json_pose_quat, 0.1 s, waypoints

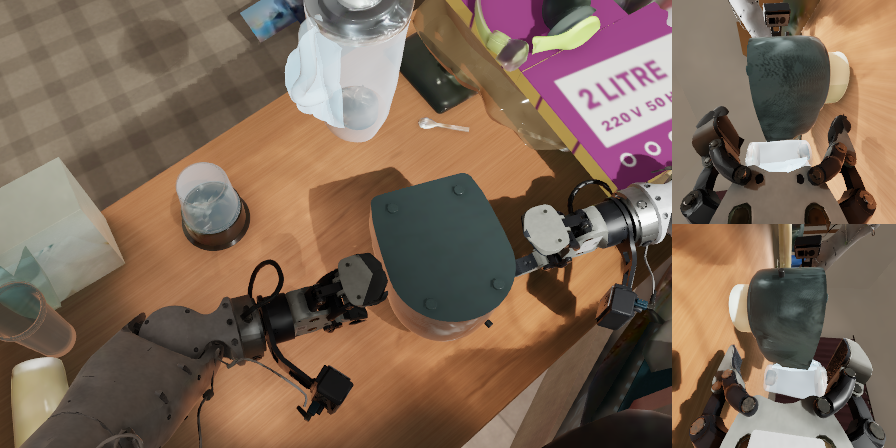R 356 -305 101, 21 97 -11, 3 10 99, 120. L 399 -126 110, -22 -97 -10, 4 10 -99, 120. Camera 205 45 847, 37 -21 -90, -50 -87 0
{"right": {"position": [0.356, -0.305, 0.101], "rotation": [0.071, 0.081, 0.740, 0.664], "gripper": 0.120}, "left": {"position": [0.399, -0.126, 0.110], "rotation": [0.071, -0.088, -0.738, 0.665], "gripper": 0.120}}

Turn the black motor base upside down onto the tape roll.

{"right": {"position": [0.355, -0.315, 0.102], "rotation": [0.075, 0.082, 0.744, 0.659]}, "left": {"position": [0.401, -0.114, 0.106], "rotation": [0.073, -0.085, -0.748, 0.654]}}
